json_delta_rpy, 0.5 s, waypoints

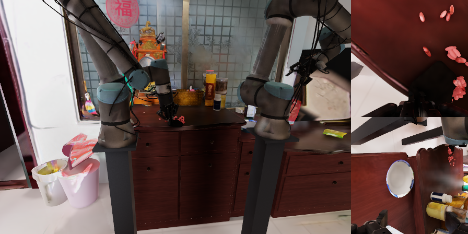R 322 -667 324, 15 73 -67, 15 65 74, 88. L 176 108 133, 11 -19 -98, 49 -84 22, 9. Camera -715 199 445, 95 -13 -30, -13 -99 1

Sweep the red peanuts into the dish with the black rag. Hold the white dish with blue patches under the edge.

{"left": {"position": {"x": 2.7, "y": -39.5, "z": 0.4}, "rotation": {"roll": 0.0, "pitch": -0.1, "yaw": 8.2}, "grip": 0.00}}
